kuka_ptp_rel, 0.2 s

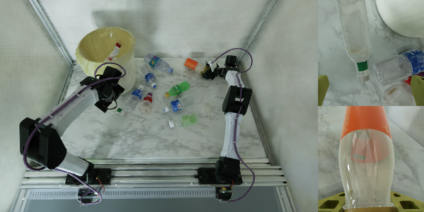R joints -11 164 142 -30 -51 -54, 649 -321 15, 56 66 -50, 81 -57 15, 36. L joints -21 89 73 -54 -17 -74, 339 214 156, 40 13 -91, 75 -61 25, 89. Camera -110 -9 851, 51 -1 -86, -1 -100 1

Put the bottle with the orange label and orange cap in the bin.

R: PTP_REL {A1 -0.06, A2 -0.21, A3 0.07, A4 -0.16, A5 -0.04, A6 -0.07}
R: GRIP(0.0)
L: PTP_REL {A1 0.78, A2 4.84, A3 1.15, A4 0.00, A5 0.57, A6 -1.01}
L: GRIP(88.1)
